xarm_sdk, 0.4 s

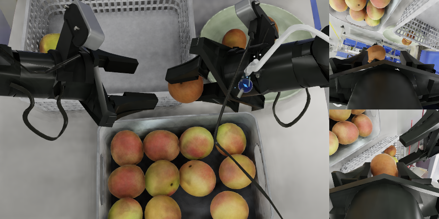R 339 -17 169, 19 79 -59, 8 58 81, 41. L 338 53 174, 23 -83 -50, 90 38 -23, 66. Camera 3 1 726, 47 2 -88, 1 -100 -2
right.set_servo_cartesian([339.2, -16.9, 168.6, 126.0, 2.9, 168.3])
right.set_gripper_position(411)
left.set_servo_cartesian([338.3, 53.0, 174.2, -155.7, 56.4, 133.8])
left.set_gripper_position(660)

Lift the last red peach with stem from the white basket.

right.set_servo_cartesian([365.2, -44.1, 161.8, 135.0, 6.3, 170.2])
right.set_gripper_position(369)
left.set_servo_cartesian([374.2, 97.2, 157.2, -168.6, 46.4, 127.4])
left.set_gripper_position(665)
